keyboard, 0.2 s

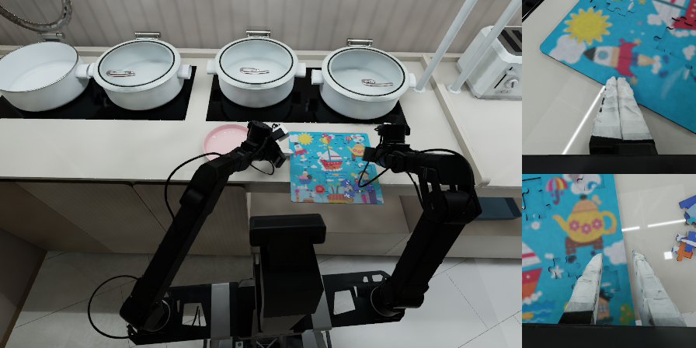R 391 756 571, 12 75 65, 98 1 -20, 32. L 109 794 611, 76 50 41, 47 1 -88, 0. Camera 809, 0 84 55, 100 0 0

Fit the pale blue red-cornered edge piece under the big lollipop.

R> d31 f1 w10 e13
